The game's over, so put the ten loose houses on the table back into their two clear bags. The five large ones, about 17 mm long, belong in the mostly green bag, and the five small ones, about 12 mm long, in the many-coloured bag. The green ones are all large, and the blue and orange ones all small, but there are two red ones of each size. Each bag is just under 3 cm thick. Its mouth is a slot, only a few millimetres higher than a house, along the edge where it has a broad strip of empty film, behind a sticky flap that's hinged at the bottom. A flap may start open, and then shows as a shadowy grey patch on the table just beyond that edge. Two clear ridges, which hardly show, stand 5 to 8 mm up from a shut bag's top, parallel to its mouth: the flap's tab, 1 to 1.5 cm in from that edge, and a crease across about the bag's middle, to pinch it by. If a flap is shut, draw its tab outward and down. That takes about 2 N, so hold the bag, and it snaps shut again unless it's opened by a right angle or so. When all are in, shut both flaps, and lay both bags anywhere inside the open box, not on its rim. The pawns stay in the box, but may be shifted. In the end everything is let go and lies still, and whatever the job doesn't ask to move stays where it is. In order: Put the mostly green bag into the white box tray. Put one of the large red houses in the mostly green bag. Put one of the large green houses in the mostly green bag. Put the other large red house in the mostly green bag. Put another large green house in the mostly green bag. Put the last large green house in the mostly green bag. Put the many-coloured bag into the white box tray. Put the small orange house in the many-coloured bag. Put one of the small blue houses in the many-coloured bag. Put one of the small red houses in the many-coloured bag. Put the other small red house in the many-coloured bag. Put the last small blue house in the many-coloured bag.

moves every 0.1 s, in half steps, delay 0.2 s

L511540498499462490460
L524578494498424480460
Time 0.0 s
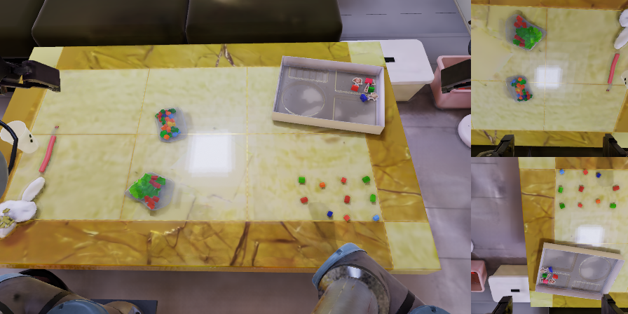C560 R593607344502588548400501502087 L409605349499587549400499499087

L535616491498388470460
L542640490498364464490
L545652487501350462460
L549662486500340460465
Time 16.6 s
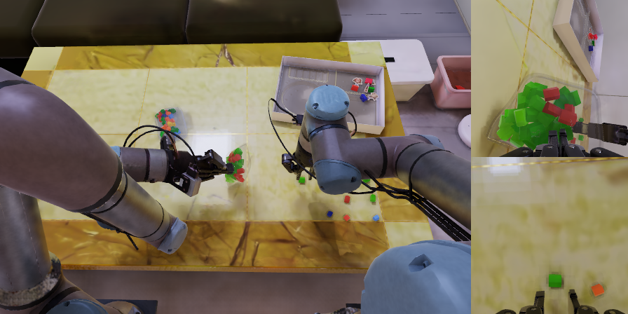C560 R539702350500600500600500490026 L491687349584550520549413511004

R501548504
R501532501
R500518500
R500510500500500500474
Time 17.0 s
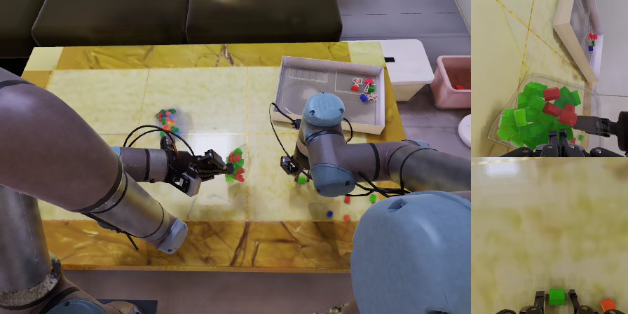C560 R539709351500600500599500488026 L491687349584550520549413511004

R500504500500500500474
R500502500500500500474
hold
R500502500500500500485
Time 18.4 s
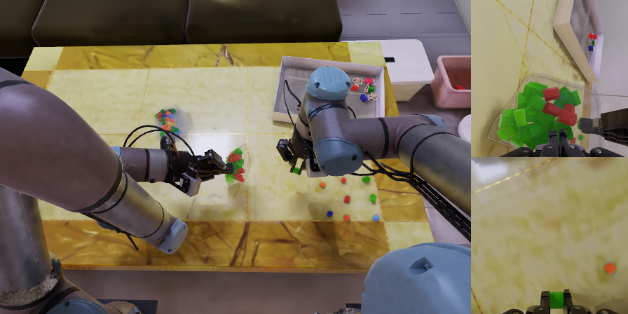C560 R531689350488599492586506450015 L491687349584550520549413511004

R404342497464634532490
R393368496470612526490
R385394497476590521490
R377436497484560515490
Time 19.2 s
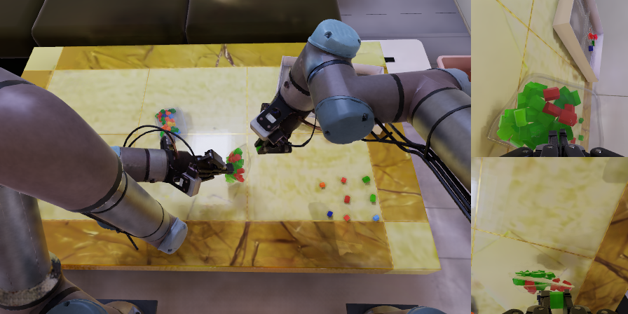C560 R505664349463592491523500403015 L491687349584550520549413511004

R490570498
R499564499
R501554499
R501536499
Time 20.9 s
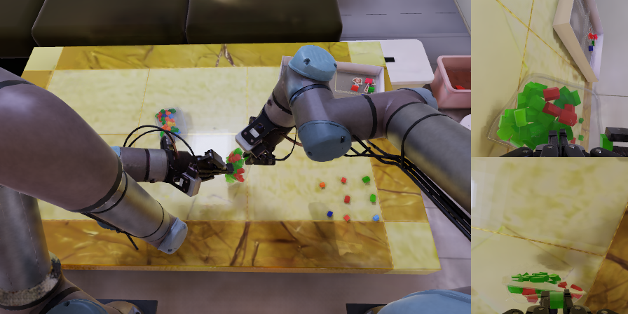C560 R501676349462592491522500402024 L491687349584550520549413511004

R501494501
R517466504
R531438505500500500505
R571436496
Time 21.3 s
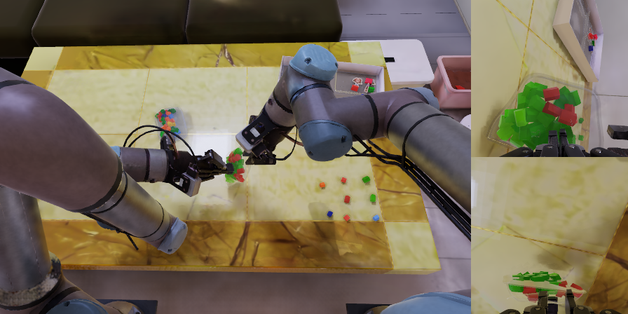C560 R502675349462592492522500402024 L491687349584550520549413511004

R609444487
R640486478499514490500
R662524469498528480500
R672564463496542469500
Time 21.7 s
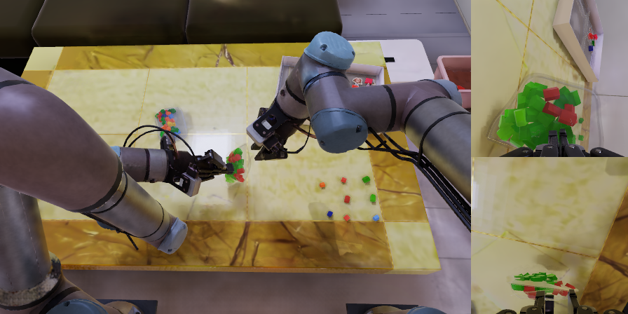C560 R511668349462592492522501402025 L491687349584550520549413511004

R677590459495552461500
R680604459497558457500
R680612459497562454500
R681616457497564454500
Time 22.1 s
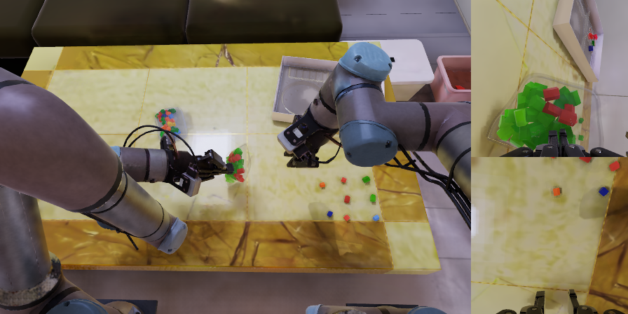C560 R534677344476597497501498400025 L491687349584550520549413511004

R681618457496564453500
R661610462497552463500
R642604465498540470500
R599578474498526483500
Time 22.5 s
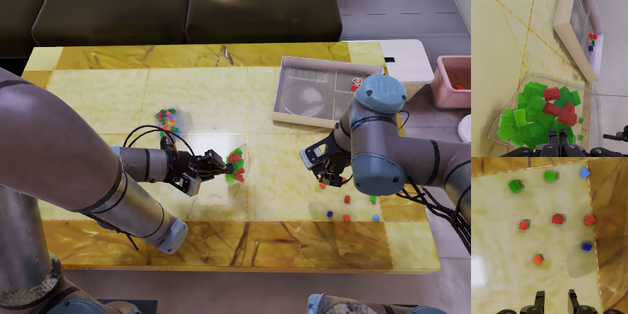C560 R553689340492600500478498402025 L491687349584550520549413511004

R564552481499514490500
R535530488499508496500
R515516492
R506510495
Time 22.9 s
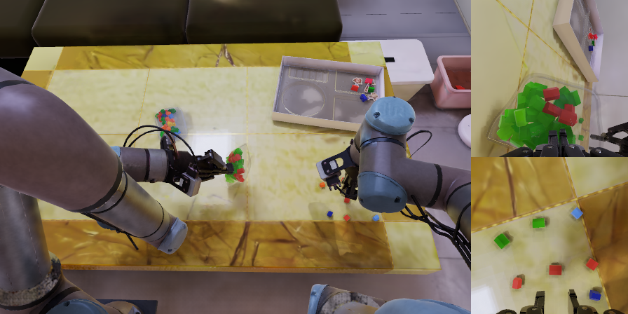C560 R565697338499600500468500405025 L491687349584550520549413511004

R502506496
R500504497
hold
hold
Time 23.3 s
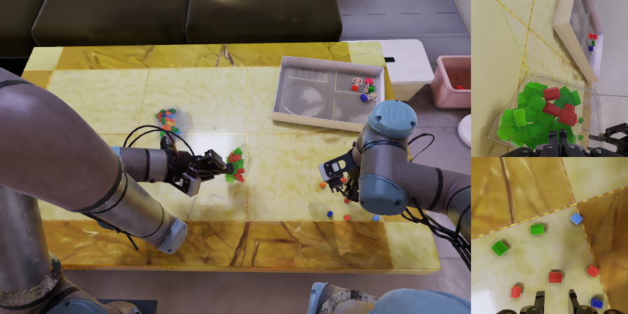C560 R566698337500600500467500406025 L491687349584550520549413511004

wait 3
R509524498
R519548494
R520564496
R517572495
R511562498
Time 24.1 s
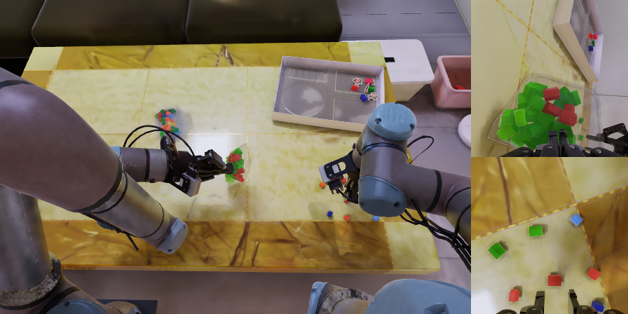C560 R567703337500600500467500406025 L491687349584550520549413511004

R506548498
R504532499
R501520499
R500510500500500500475
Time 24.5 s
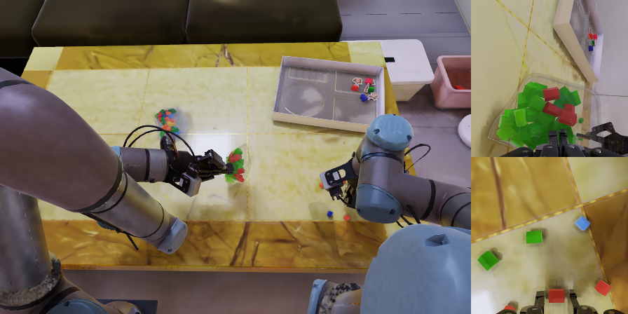C560 R568709336500600500467500406025 L491687349584550520549413511004

R500504500500500500475
R500502500500500500475
hold
R500500500501500499483
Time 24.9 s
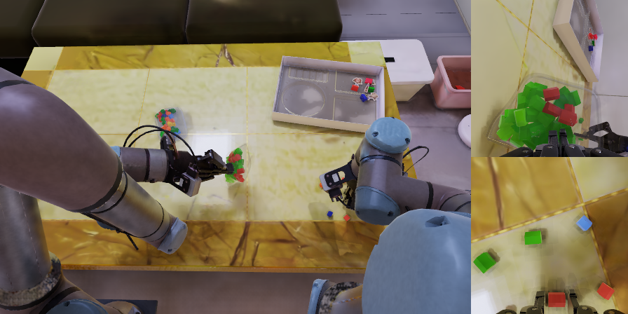C560 R568710336500600500467500406016 L491687349584550520549413511004

R500500500500500500483
R494466502500500500483
R489430502
R447396515501486510490
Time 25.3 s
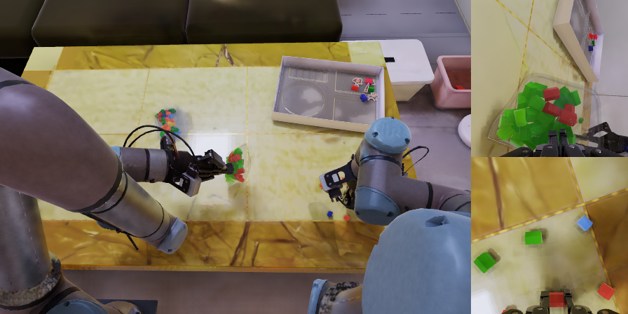C560 R568710336500600500467500406016 L491687349584550520549413511004

R408372525502472520490
R366362536502460530490
R337356539503452537490
R319352543503448540490
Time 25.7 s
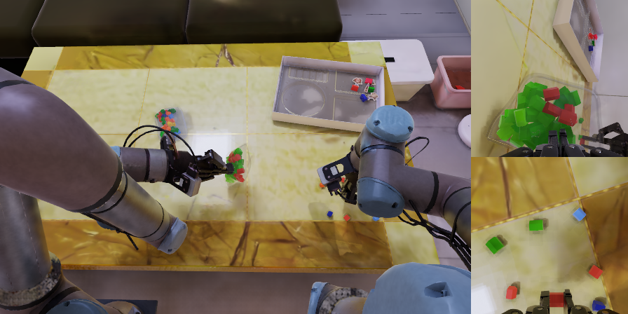C560 R561698338495600500473498404016 L491687349584550520549413511004

R310352545505446541490
R306350546505444541490
R303350546505444541490
R306368546502448538490
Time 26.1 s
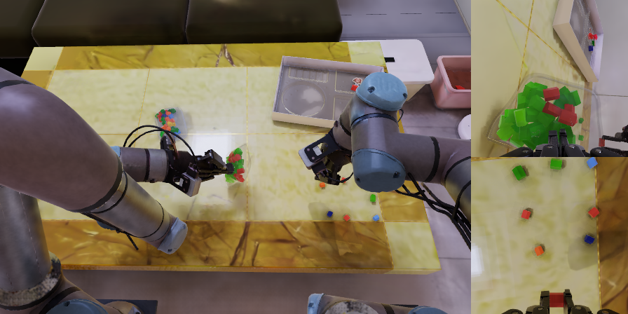C560 R540681344478598498495497400016 L491687349584550520549413511004

R307382545502454536490
R316422542501466526490
R325456540502478517490
R368498531501488510490
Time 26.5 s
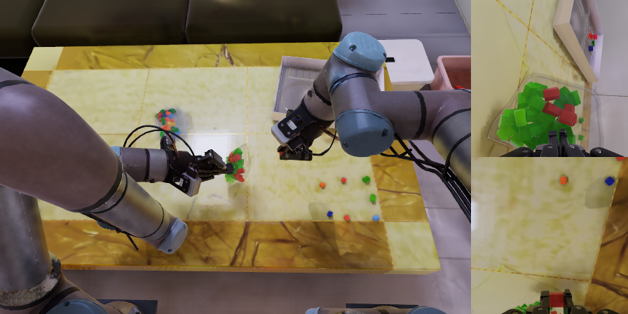C560 R516666349464593493516499401016 L491687349584550520549413511004

R408532523501494504490
R449556515
R478570509
R493568504
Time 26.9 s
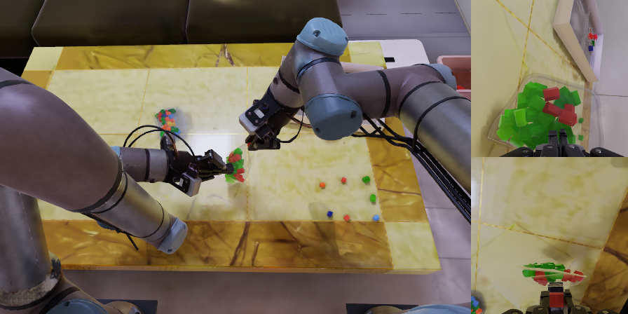C560 R501666353461592492522500402016 L491687349584550520549413511004

R499558501
R500540500
R500524500
R500514500
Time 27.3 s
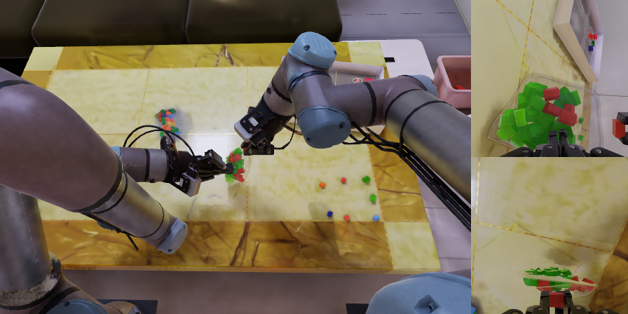C560 R500674354461592492522500402016 L491687349584550520549413511004

R500506500
hold
hold
hold
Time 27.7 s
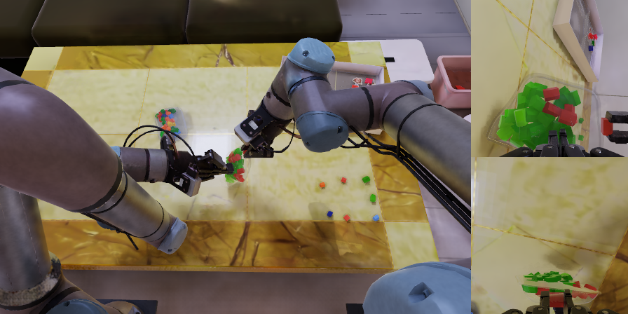C560 R500676354461592492522500402016 L491687349584550520549413511004

hold
R500498500500500500514
R501496499
R500496500500500500505
R500496500500500500505
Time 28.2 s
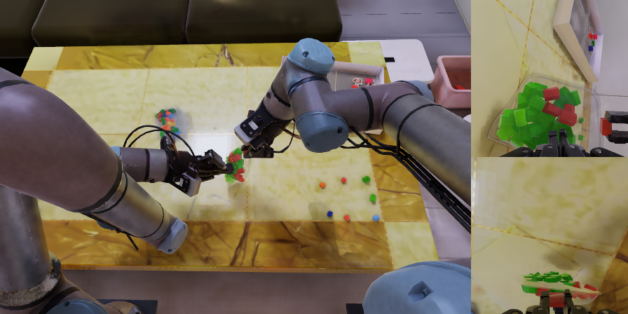C560 R500676354461592491522500402016 L491687349584550520549413511004

R501496501500500500506
R501494501
R517464504
R532436506500500500505
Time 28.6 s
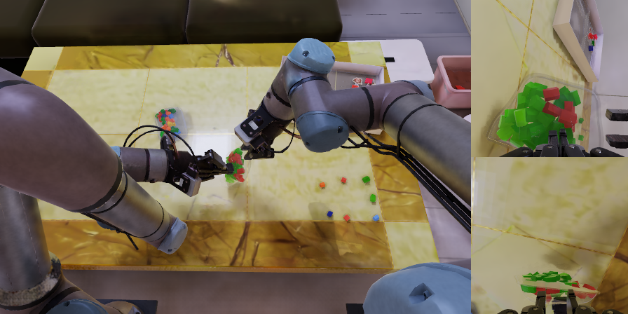C560 R500676353461592491522500402021 L491687349584550520549413511004

R575436506
R613444504
R649482502496528493500
R674516501491556484500
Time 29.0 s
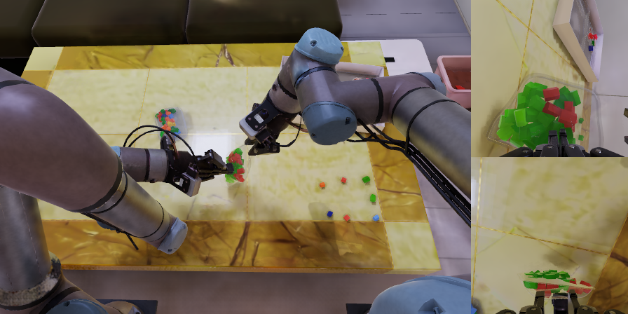C560 R506669354461592491522500402026 L491687349584550520549413511004

R689550496487584477500
R696572495483606469500
R699584495484618466500
R700590494482624465500
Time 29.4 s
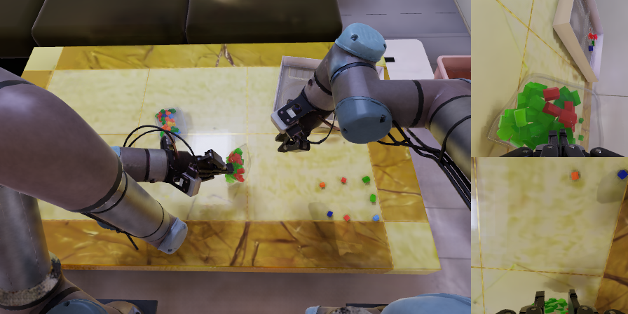C560 R527671355466594497498496400026 L491687349584550520549413511004

R703594494481626463500
R703594494481628463500
R702594493481628463500
R700596491481628463500
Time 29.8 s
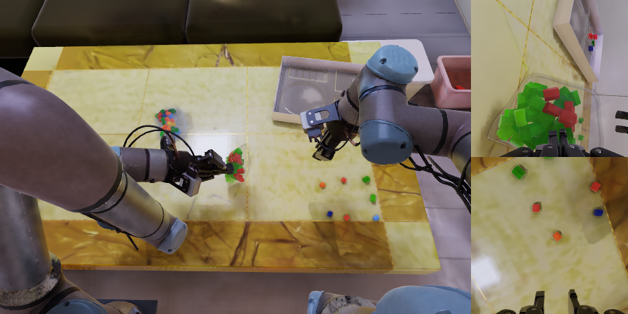C560 R551681355481598504448493415026 L491687349584550520549413511004

R679594491485604471500
R655592491489578478500
R608570493492550485500
R568550493496528493500
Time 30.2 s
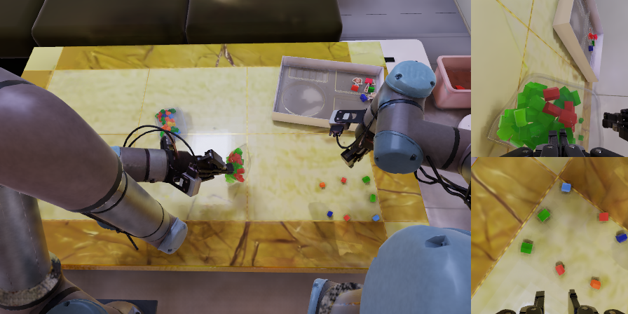C560 R576694354497600502412498453026 L491687349584550520549413511004

R537530494497514497500
R519518497499508499500
R509510498
R503506497
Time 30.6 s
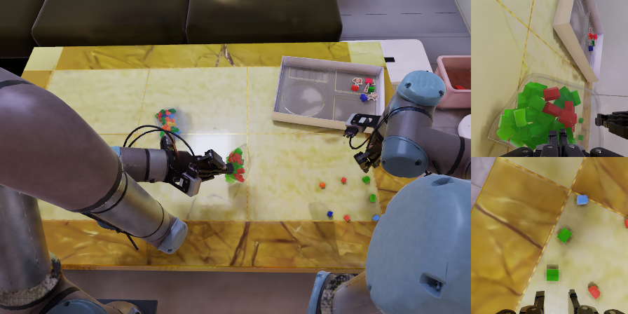C560 R582698354500600501408500460026 L491687349584550520549413511004

R500504497
hold
hold
hold
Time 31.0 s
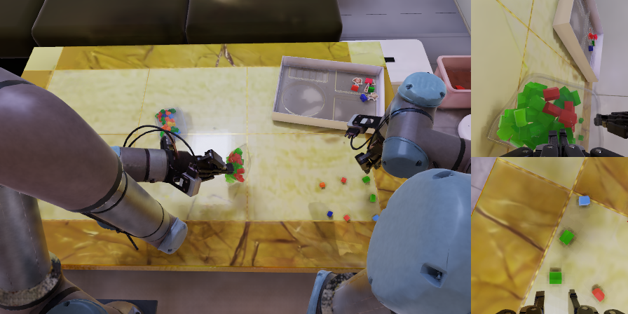C560 R583698353500600500408500462026 L491687349584550520549413511004

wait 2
R503524492
R507548483
R508564485
R508572488
R506562492
R503548495
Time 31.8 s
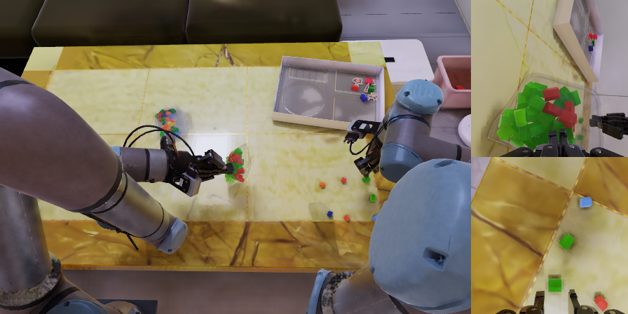C560 R584704352500600500408500462026 L491687349584550520549413511004

R503532497
R501520499
R501510499500500500474
R500504500500500500474
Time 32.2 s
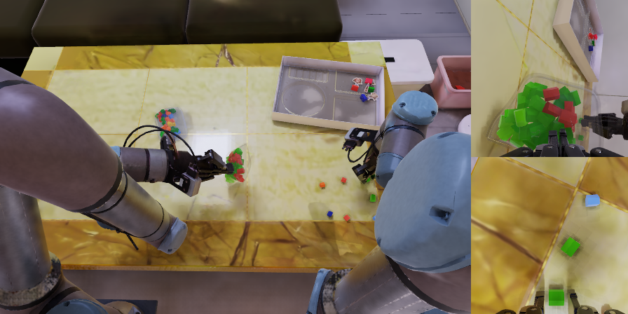C560 R584710351500600500408500461026 L491687349584550520549413511004

R500502500500500500474
hold
R501500501500500500485
R500500500500500500485
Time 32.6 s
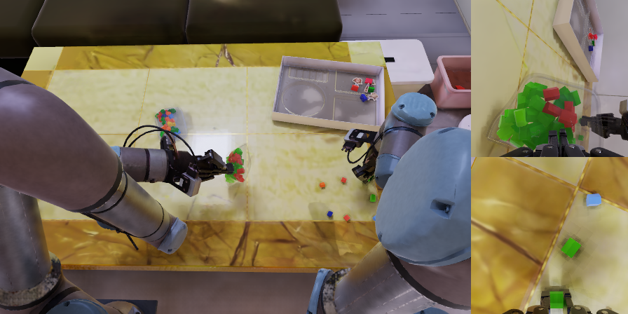C560 R584710351500600500408500461015 L491687349584550520549413511004

R494466500500500500485
R487432501
R443404505504470507490
R403384511509442516490
R357378514513416523490
R326376515515400529490
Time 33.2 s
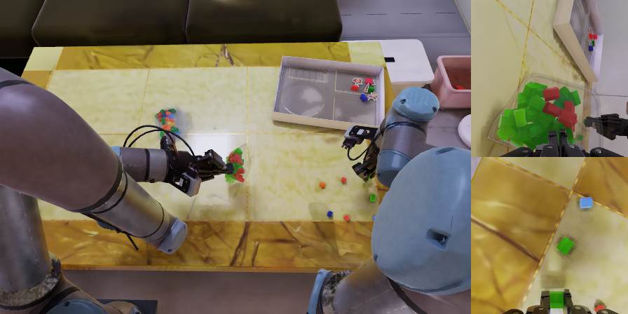C560 R580703351498600501410499456015 L491687349584550520549413511004

R305376515517390531490
R294376514518386532490
R290374512519384534490
R288374514519384534490
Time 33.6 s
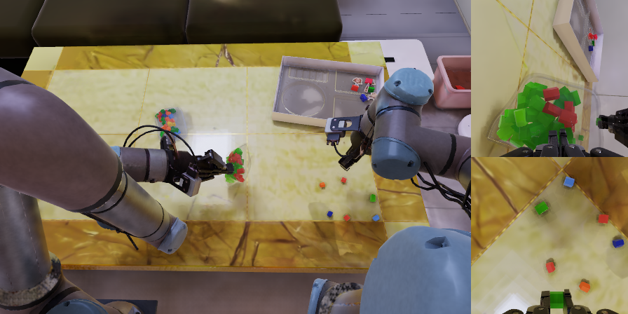C560 R559688353485599503437493423015 L491687349584550520549413511004

R287374512519384534490
R287374512519384534490
R291390511517394531490
R297406511514406528490
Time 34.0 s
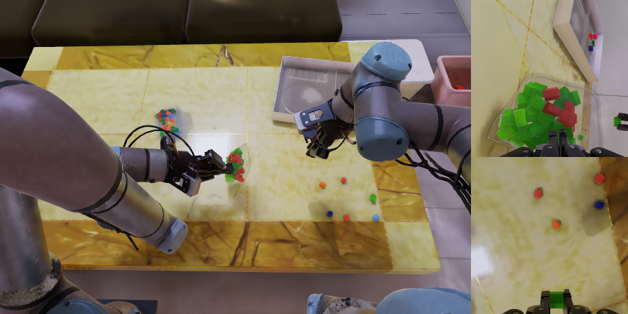C560 R531672355469595499487495401015 L491687349584550520549413511004

R309440511510434520490
R319468510506458513490
R365506507504478507490
R408536504503488503490
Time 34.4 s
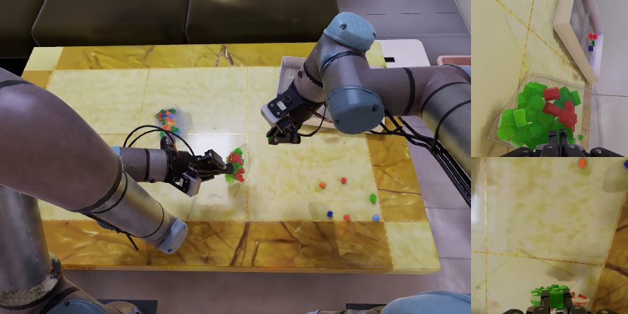C560 R510664357462592492517499401015 L491687349584550520549413511004

R450558504
R480572502
R494568500
R499558499
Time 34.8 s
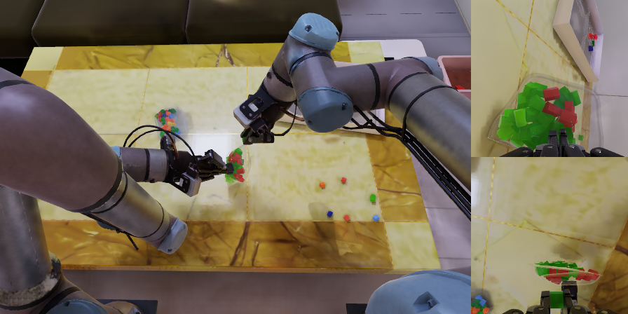C560 R500669357461592492522500402015 L491687349584550520549413511004

R501540499
R501524499
R500512500
R500506500
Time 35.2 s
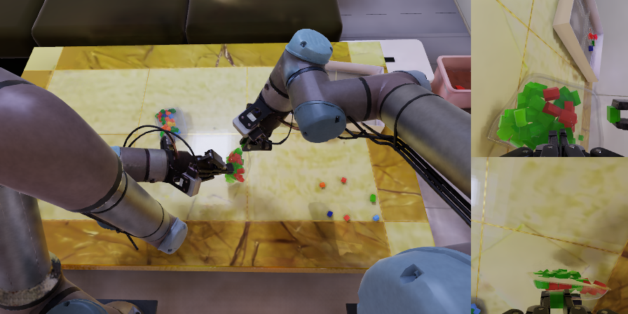C560 R500675357461592492522500403015 L491687349584550520549413511004

hold
hold
hold
hold
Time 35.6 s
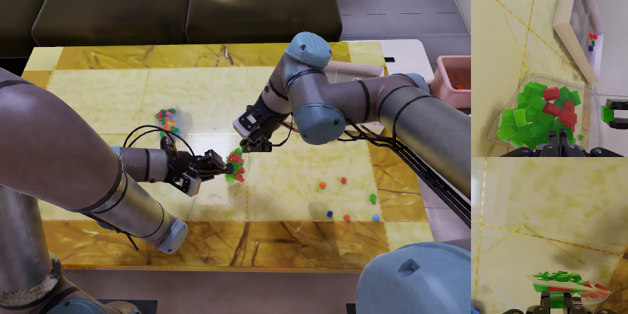C560 R500676357461592492522500403015 L491687349584550520549413511004

hold
R500498500500500500514
hold
R500498500500500500505
R500498500500500500505
R501496501500500500506
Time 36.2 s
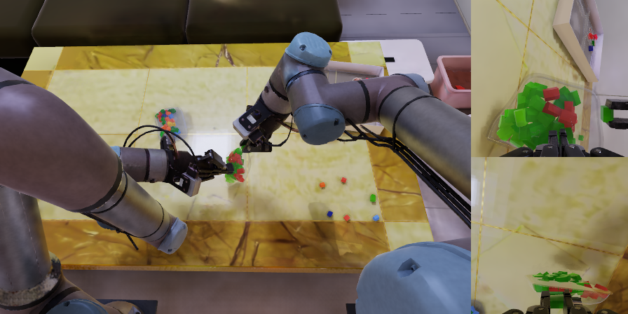C560 R500676357461592491522500403024 L491687349584550520549413511004

R501496501
R518464503
R534432505500500500505
R577434493
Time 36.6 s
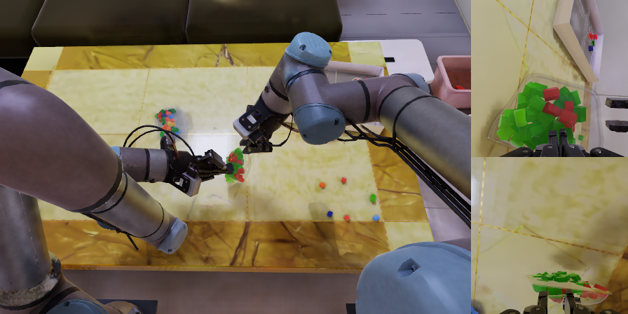C560 R500676357461592491522500403024 L491687349584550520549413511004

R616444480
R652484467501510492500
R676520457500520482500
R690552449499530474500
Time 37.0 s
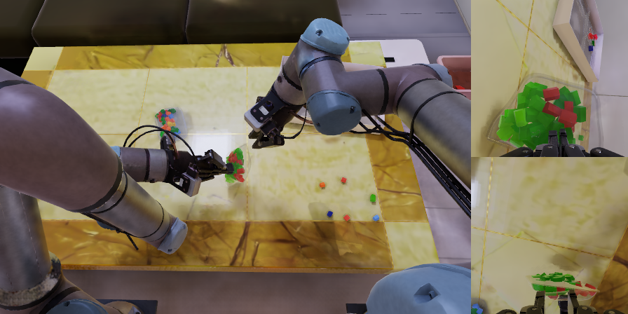C560 R510668357461592492522500402025 L491687349584550520549413511004

R698572446499536469500
R700584446499538466500
R702588445499540463500
R701592443499540463500
